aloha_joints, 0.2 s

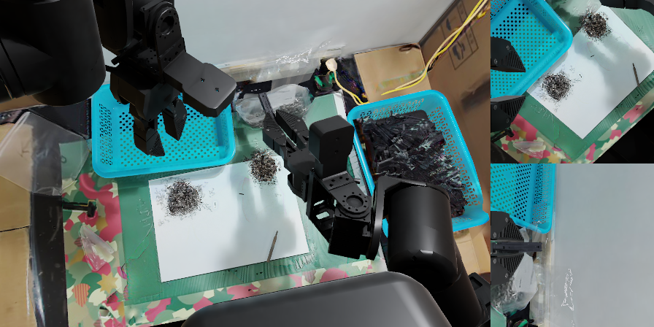R joints 15 -18 16 -155 -53 61 -50, 386 -83 150, 82 21 -53, 16 -98 -14, 14. L joints -124 32 -120 -109 31 19 -82, 365 107 210, -17 10 -98, -66 72 19, 31. Camera 152 17 773, 26 -5 -97, -19 -98 0
[-2.158, 0.565, -2.090, -1.909, 0.546, 0.338, -1.423, 0.29, 0.264, -0.307, 0.273, -2.702, -0.927, 1.060, -0.873, 0.13]

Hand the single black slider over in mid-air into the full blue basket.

[-2.138, 0.548, -2.083, -1.960, 0.522, 0.300, -1.388, 0.29, 0.299, -0.305, 0.250, -2.719, -0.950, 1.039, -0.981, 0.00]
